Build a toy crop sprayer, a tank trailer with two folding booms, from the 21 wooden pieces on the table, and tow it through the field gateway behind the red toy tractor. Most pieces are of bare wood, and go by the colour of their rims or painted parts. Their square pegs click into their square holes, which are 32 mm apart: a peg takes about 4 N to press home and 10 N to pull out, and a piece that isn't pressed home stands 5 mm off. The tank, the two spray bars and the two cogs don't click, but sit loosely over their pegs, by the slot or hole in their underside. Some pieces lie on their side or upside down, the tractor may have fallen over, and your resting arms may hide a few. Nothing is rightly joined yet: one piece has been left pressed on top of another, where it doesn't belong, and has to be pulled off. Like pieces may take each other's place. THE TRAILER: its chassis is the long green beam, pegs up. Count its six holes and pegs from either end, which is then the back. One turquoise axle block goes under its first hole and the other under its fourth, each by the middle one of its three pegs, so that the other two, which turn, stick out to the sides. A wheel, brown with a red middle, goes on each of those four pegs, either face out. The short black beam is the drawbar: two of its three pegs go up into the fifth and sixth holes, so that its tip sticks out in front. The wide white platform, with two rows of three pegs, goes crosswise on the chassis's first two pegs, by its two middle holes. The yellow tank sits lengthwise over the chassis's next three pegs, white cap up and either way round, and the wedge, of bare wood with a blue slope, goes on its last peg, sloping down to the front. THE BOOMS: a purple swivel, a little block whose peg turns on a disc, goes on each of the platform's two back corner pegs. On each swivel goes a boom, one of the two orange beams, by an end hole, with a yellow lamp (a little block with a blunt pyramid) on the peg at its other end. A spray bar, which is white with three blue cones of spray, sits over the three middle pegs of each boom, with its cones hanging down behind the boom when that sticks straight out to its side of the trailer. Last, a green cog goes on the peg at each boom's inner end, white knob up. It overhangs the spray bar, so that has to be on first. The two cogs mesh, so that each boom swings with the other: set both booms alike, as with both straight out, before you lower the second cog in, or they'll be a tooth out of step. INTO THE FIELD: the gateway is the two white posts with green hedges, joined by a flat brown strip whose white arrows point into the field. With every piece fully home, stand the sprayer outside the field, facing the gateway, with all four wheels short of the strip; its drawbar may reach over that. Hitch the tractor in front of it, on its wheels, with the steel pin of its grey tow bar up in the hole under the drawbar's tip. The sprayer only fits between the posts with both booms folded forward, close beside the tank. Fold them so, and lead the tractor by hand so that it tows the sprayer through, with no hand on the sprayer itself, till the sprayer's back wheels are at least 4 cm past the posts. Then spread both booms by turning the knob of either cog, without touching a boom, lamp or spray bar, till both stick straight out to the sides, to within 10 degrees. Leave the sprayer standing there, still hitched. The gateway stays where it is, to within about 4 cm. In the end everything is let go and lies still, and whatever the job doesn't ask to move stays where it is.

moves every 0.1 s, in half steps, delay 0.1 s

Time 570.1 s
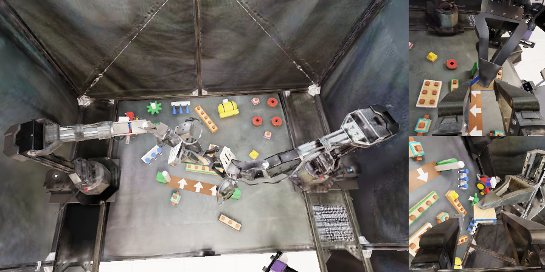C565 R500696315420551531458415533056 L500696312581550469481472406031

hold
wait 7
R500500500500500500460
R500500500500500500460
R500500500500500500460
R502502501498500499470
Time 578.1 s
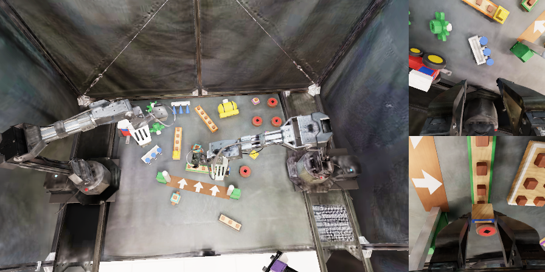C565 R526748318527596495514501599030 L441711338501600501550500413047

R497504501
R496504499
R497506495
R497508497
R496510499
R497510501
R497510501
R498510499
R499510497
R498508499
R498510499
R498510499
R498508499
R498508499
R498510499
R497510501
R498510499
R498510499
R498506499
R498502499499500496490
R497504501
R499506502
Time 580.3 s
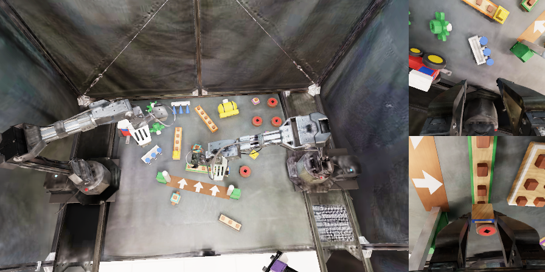C565 R526748318528596495514501599030 L441711338502600501550500413047

R499506497501494498490
R499508496501488498490
R497506497500496500490
R497508497501506498490
R496506501500512500490
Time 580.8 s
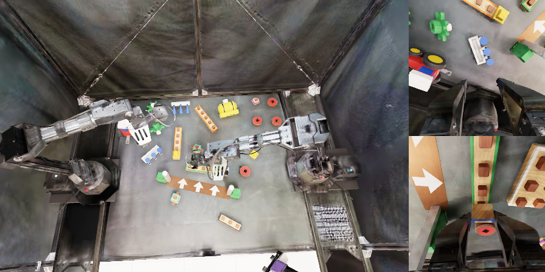C565 R525748318529596495512501599030 L441711338502600501550500413047

R495506503500514500490
R497506501500504500490
R499506502500494500490
R499506502500488500490
R502504501500486500490
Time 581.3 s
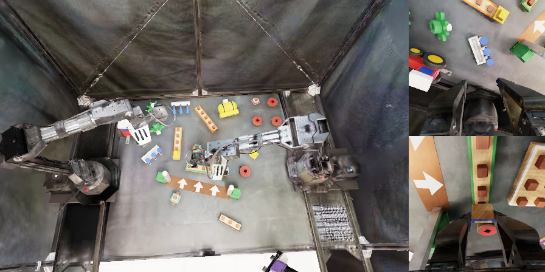C565 R525748318529596494514502599030 L441711338502600501550500413047

R502506501503496499490
R502506501503506499490
R500508500502506501490
R498510499
R498510499
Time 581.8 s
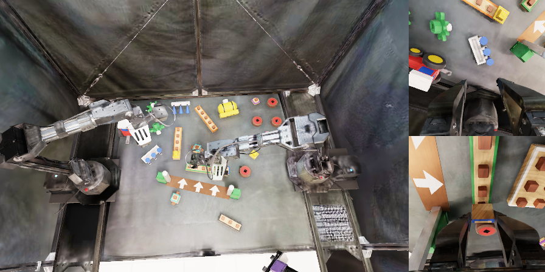C565 R525748318529596495513502599030 L441711338502600501550500413047

R499510502
R502510501
R500510500
R500510500
R500510500
R502512501
R500510500
R499510502
R500510500
R500510500
R500510500
R500510500
R502510501
R502496501
R502480501
R523458495501502498490
R539444491501502498490
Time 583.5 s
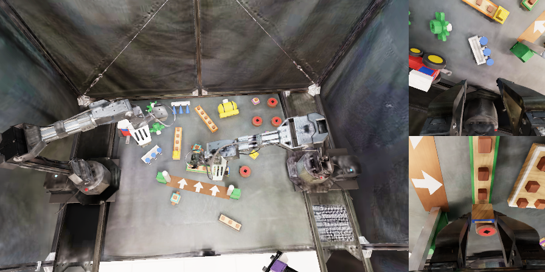C565 R526748318530595495513501599030 L441711338502600501550500413047

R543444491
R542456488
R526472492
R513482494
R506488496
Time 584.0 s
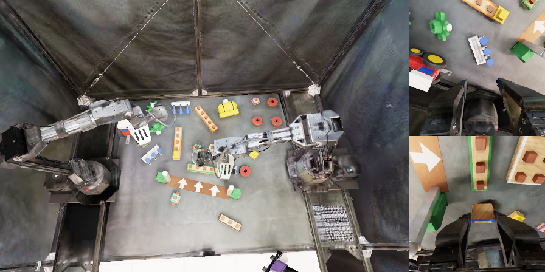C565 R533741318531595495514501599030 L441711338502600501550500413047

R504488495
R504488493
R502492494
R499496496
hold
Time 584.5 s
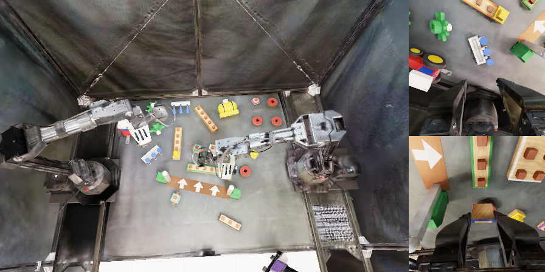C565 R533740317530595495514501599030 L441711338502600501550500413047

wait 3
R487504502
R477508507501500503490
R455514509501500509490
R443522513503500511490
R458528512501500509490
R478532510
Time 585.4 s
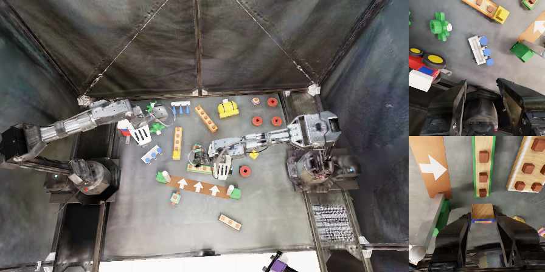C565 R528742317527596495514501599030 L441711338502600501550500413047

R489530507
R496530507
R499524508
R502516507
R502510507
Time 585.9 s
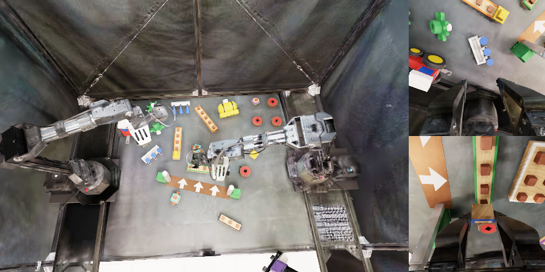C565 R526745317524597495514501599030 L441711338502600501550500413047

R501510509
R502512507
R502512507
R499506508
R501504504
hold
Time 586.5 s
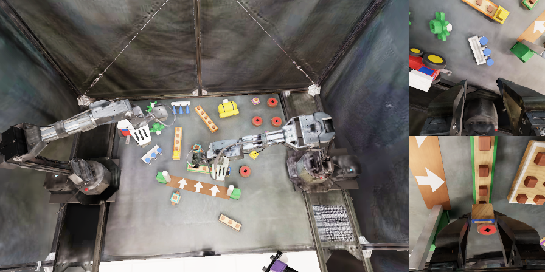C565 R526747318525597495514501599030 L441711338502600501550500413047

hold
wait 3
R502502501503498499490
R503502497
R503504497
R503504497
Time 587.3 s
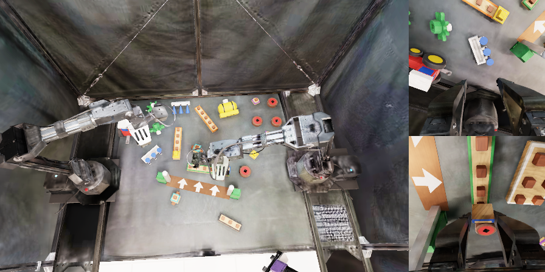C565 R526747319526597496513500599030 L441711338502600501550500413047

R503504497
R503504497
R502502494
R501502496
R502504494
R501504496
R499502496
R499502496
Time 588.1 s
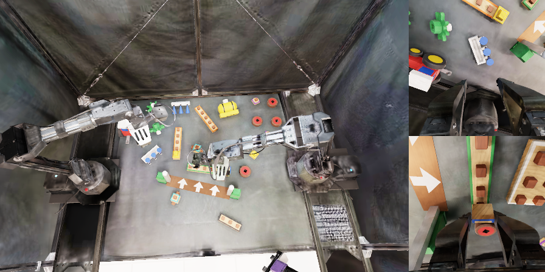C565 R527748319526597497513500599030 L441711338502600501550500413047

R499504497
R498504499
R499504496
R498506493
R497506497
R496510499
R496510499
R496510499
R496508499
R496510499
R497508497
R496510499
R496508499
R497508497
R499510497
R496508499
R497510497
R496510499
R497508497
R497504495499500497490
R496500494501500496490
R499504496
R501506496
R502506494501494498490
R499506491499490497490
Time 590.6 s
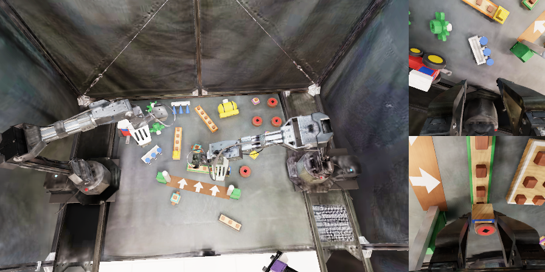C565 R527748319527596497513499599030 L441711338502600501550500413047

R498506493498496499490
R493506496500504500490
R492504498500510500490
R492506498500514500490
R496506501498506499490
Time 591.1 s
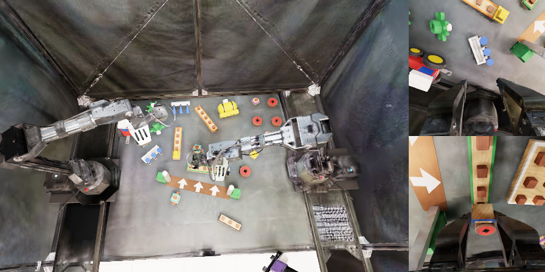C565 R526748318528596497514499599030 L441711338502600501550500413047

R499506504498496499490
R498498506499488502490
R503496505499486502490
R502494501499496502490
R504496499500506500490
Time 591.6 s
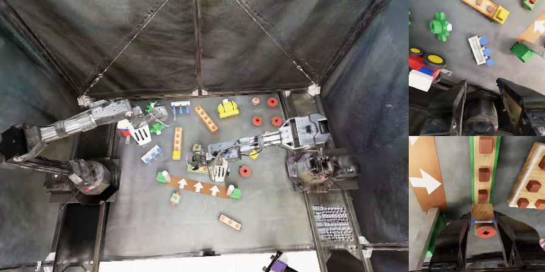C565 R526749318528596497511500599030 L441711338502600501550500413047

R498496499499506502490
R498500499
hold
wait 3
R500504500
R501508498500500500490
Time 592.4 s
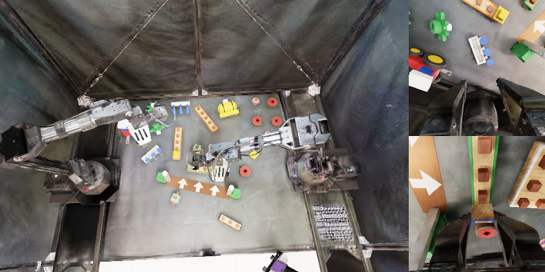C565 R526750318528596497512499599030 L441711338502600501550500413047

R503512499
R503514499
R504518499
R502520501
R500520500
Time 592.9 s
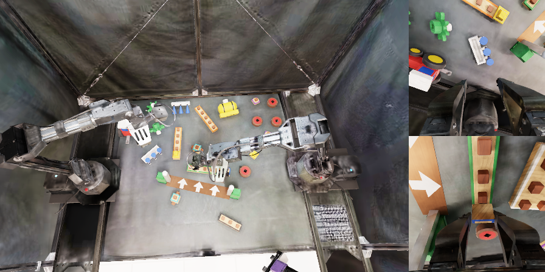C565 R526751318527596497513500599031 L441711338502600501550500413047

R502518501
R499518502
R500518500
R500518500
R498506499
R497496497
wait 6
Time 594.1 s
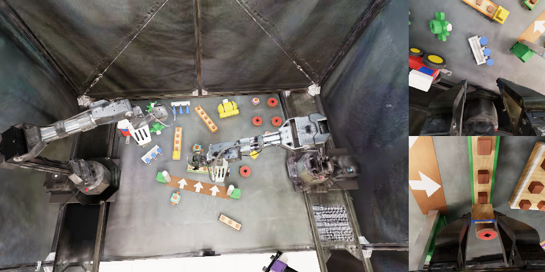C565 R526751318527596497513500599031 L441711338502600501550500413047

hold
R500500500500498500517
R500502500500498500517
R500500500500500500515
R497496501
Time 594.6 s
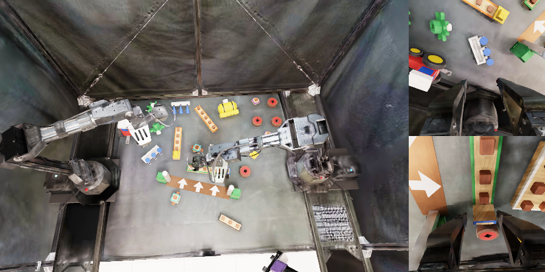C565 R526751317528596497512500599045 L441711338502600501550500413047

R497494503
R499496504
R497496503
R499490502
R499486502
R497486501
R495488503
R495490503
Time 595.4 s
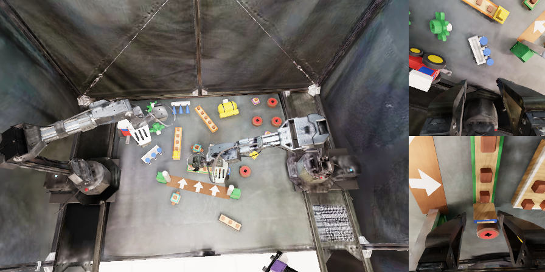C565 R527751317529596497512500599047 L441711338502600501550500413047

R495490503
R494488504
R495490503
R495492503
R497494503
R497498501
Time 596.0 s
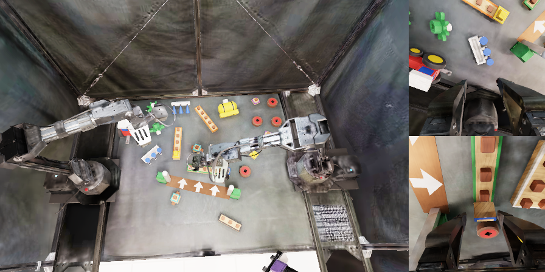C565 R526750317528596497512500599047 L441711338502600501550500413047

hold
hold
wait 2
R497488501 L500500500500500500511
R495476503 L500500500500500500511
R487452502 L500500500500500500506
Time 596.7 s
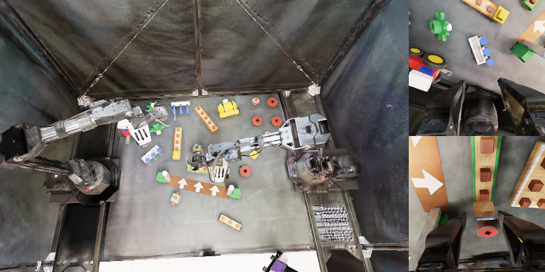C565 R526749317528596497512500599047 L441711338502600501550500413054

R482434503
R497408489501494503500 L516504501500506500500
R514390475501490504500 L533506502501510498500
R543394453499480508500 L573512503501518492500
R563404434500470513500 L606516497502526488500
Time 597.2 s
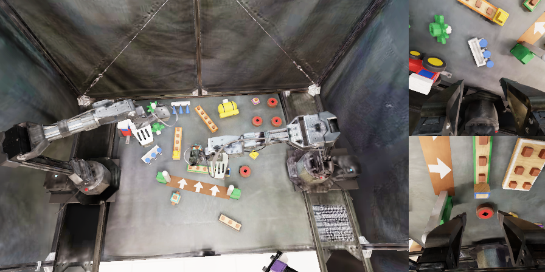C565 R526731316526596497510500599047 L444712339501600501548500412057

R585422427499464515500 L633526491502532486500
R598434431498464512500 L646530484503536484500
R608446440498462512500 L649538475501536484500
R614456447498462512500 L647542468501536484500
R622466455498460512500 L646546459502534482500
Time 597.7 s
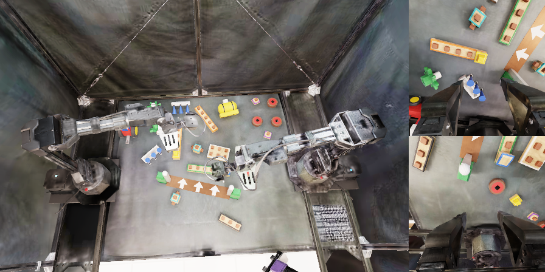C565 R544712303513599500485502599047 L471720337510599501526498403057

R626474463498458512500 L642550451502534482500
R621488478498460512500 L636554443502534482500
R612500484497462510500 L634556438502534482500
R587510492499470504500 L620554434502530482500
R560516496502478501500 L608550434502528482500
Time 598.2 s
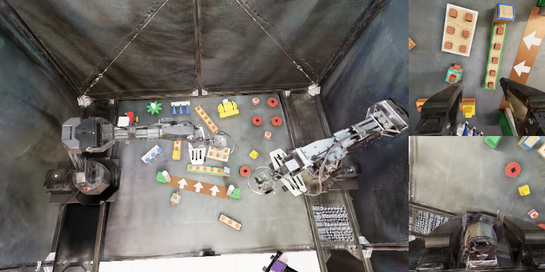C565 R569705298500600498458501591047 L499735328520598498502498400057

R534518498503488497500 L583532445502522486500
R515518499504494495500 L560516458502516488500
R504518499504496493500 L536498474501508490500
R503518499504498493500 L523486487501504492500
R501518498504498493500 L514482490500504494500
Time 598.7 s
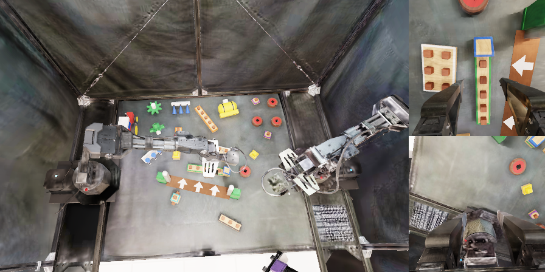C565 R575704298497600497453501588047 L511744320525597497490499400057

R503518499504498493500 L511482491500502494500
R501514496504498495500 L509480490
R499508497 L509482490
R501506498 L509480492
L506484494
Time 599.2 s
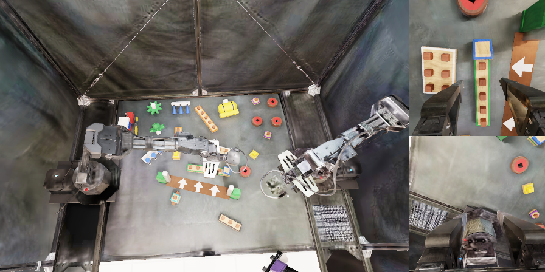C565 R575706298500600499452501588047 L512744319525597496490499401057

L506486496
L504486499
L502488501
L502492501
hold
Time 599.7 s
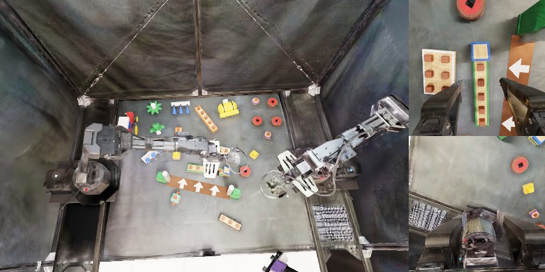C565 R575707298500600499452501588047 L513742319527596496489499401057

hold
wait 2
L502516501
L504528499
L511554497
L514580496
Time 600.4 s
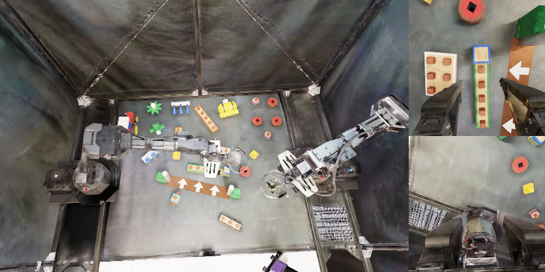C565 R575707298500600499452500588047 L514743319529596497489500401057

L509582497
L508568494
L503546497
L501530498
L497522495
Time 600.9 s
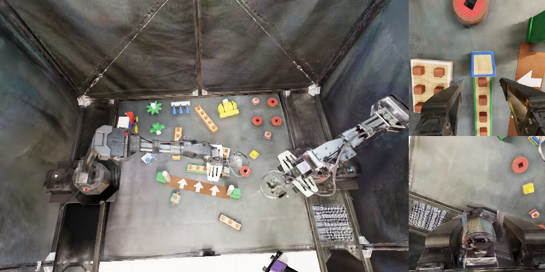C565 R575707298500600499452500588047 L517752318529596497489500401057

L497522497
L496522499
L496522499
L497514497
L499508497
L498504499
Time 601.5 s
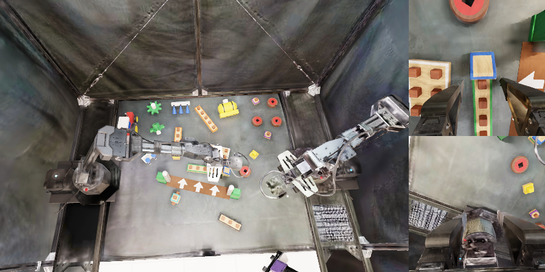C565 R575707298500600499452500588047 L517755318528596496489499401057

hold
hold
hold
L500502500500500500460
L500500500500500500460
L499500502500500500460
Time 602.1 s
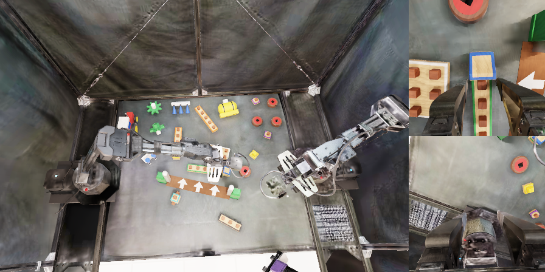C565 R575707298500600499452500588047 L517755318527596496489499401037

L500500500500500500470
L500502500500500500470
L500500500500500500470
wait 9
R506498487500490500500 L500486500
R515500473498482499500 L499472502
R536500448498464499500 L501438503
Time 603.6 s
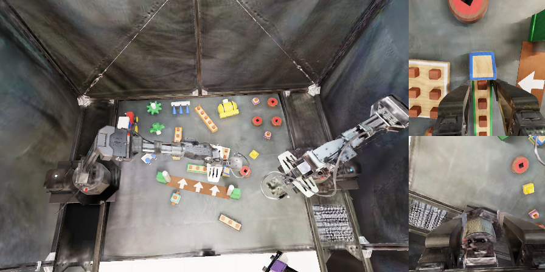C565 R576707297500600500450500586047 L516755318527596496489499401031

R553498429500450500500 L504408501
R568500421500440500500 L511364491502502494490
R575500425500438500500 L514342477502506494490
R562500446500452500500 L520344437502514494490
R547500465500466500500 L523360404499520496490
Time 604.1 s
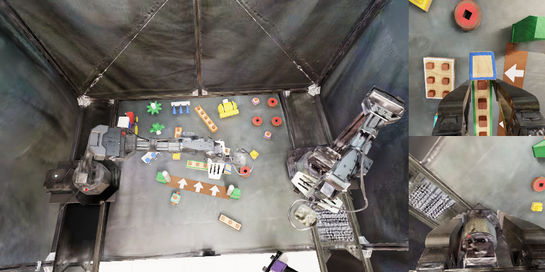C565 R588707283500600499421500561047 L517737316525597495487499401031

R524500485500482500500 L517382377499526496490
R508500494500492500500 L510400365499528496490
L505462361499526497490
L504522365498524499490
L501568372499522502490
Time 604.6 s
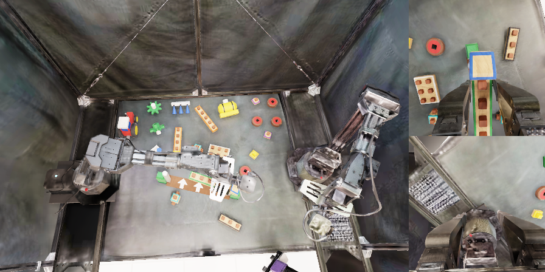C565 R592707280500600499415500552047 L520719289526596490467499406031

L500582378500520500490
L495592410500514500490
L490600440499510502490
L491580476
L492560499
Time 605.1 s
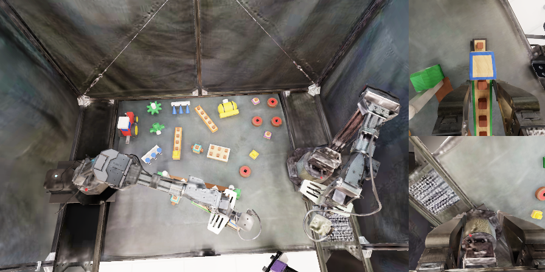C565 R592707280500600499414500551047 L520737268524596486455498411031

L492540506
L492532506
L494520506
L496508507
L496504507
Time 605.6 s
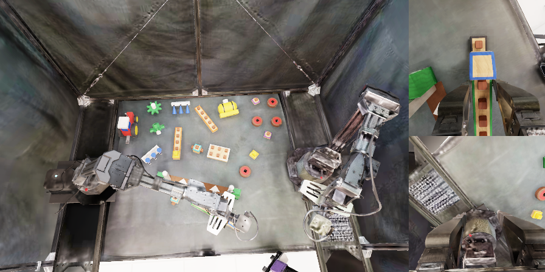C565 R592707280500600499414500551047 L520744267524596486455498411031

L496502507
L496502507
L494502504
L498500506
L499496504
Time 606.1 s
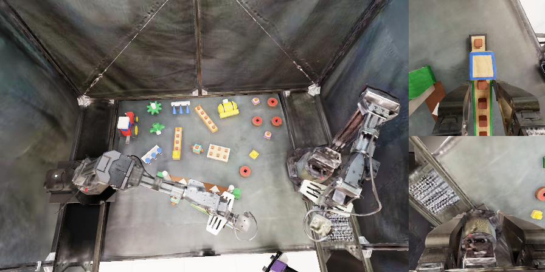C565 R592707280500600499414500551047 L519745267523596486455498411031

L499496502
L501494503
L501496503
L502496501
L501496503
L501496503
L500496500
L502496501
L506494502
L510494503503498499490
L507502504
L504506501
L501512498
L498514499
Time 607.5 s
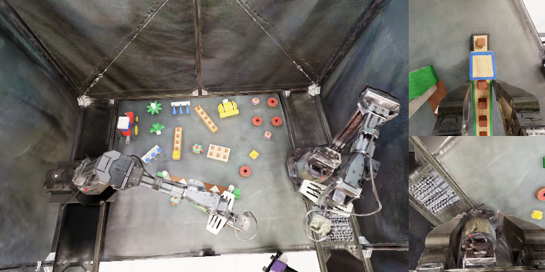C565 R592707280500600499414500551047 L520745268524596487455499411031

L498510499
L497510501
L498506499
L498508499
L498506499
hold
L499504497
hold
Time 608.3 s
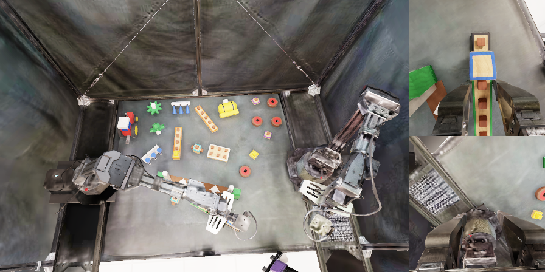C565 R592707280500600499414500551047 L519746268524596487456499410031

L500506500
hold
L499504497
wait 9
L498500499
L496500501
L496502501
L493504502
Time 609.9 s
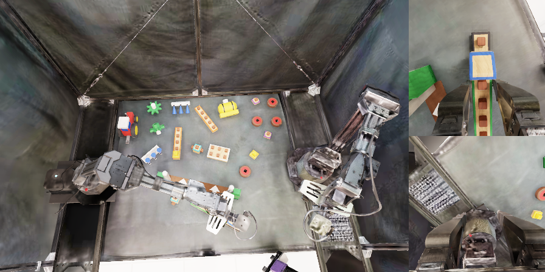C565 R592707280500600499414500551047 L519747269524596487456499410031

L494502500
L496500501
L496498501
L496500499
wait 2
L497500501
hold
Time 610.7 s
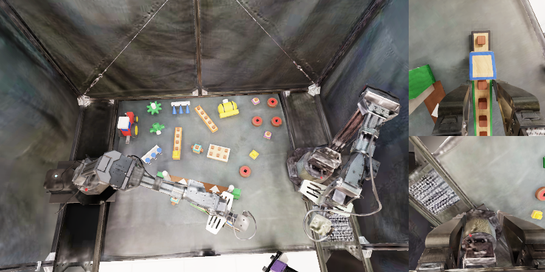C565 R592707280500600499414500551047 L519748269524596487456499410031

L498502499
L499502497
L500502500
L503502503
L501506503
L503506499
L501506498
L500508500
L502506501
L502504501
L502504501
L502504501
L500506500
hold
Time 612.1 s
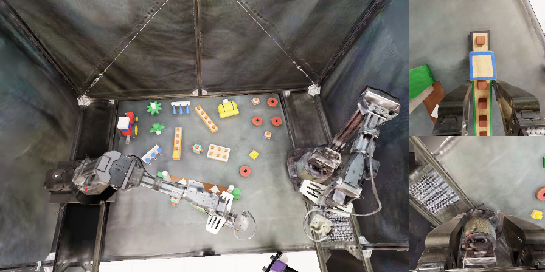C565 R592707280500600499414500551047 L519749269524596487456499410031

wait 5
L499504502502500501490
L497510503501500503490
L492516504501500504490
L490522505502500507490
L484534505503500509490
L479540506503500511490
L481538506503500509490
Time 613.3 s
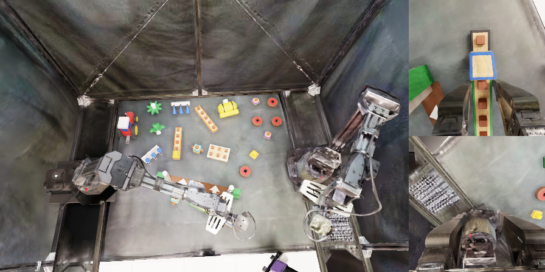C565 R592707280500600499414500551047 L519750269523597488456499410031

L481534506503500509490
L483530507503500509490
L481532506503500509490
L482532505503500509490
L481532506503500509490
L483530507503500509490
L492514504501500503490
L503496499499500497490
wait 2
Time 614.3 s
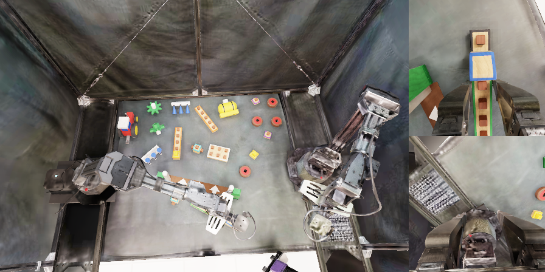C565 R592707280500600499414500551047 L519751269523597488456499410031

hold
hold
L496500501
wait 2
L497500503
hold
L497498501499500502517
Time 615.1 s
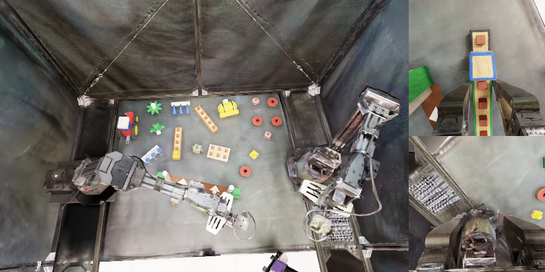C565 R592707280500600499414500551047 L519751269524596487456499410031

L497500503501500503517
L501500503500500500515
hold
L505496497
hold
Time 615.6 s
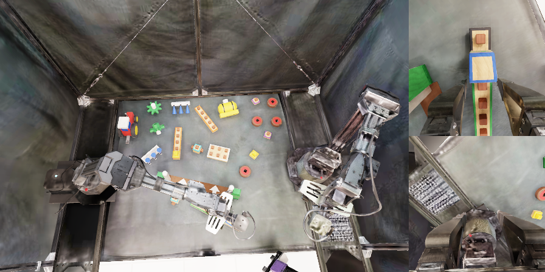C565 R592707280500600499414500551047 L518751269523597488456499410046

hold
L499486502
L497472503
L485448508501500503500
L475428513503500505500
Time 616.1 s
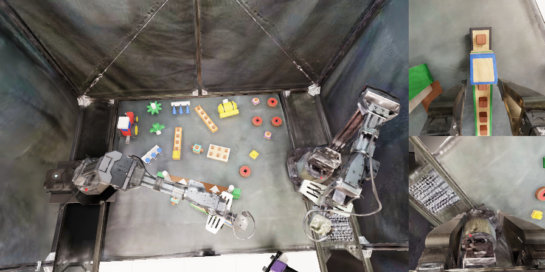C565 R592707280500600499414500551047 L518750269522597488456499410046

L445434526513500519500
L422446540520500530500
L427466537520498530500
L443472526513498523500
L468484513508498513500
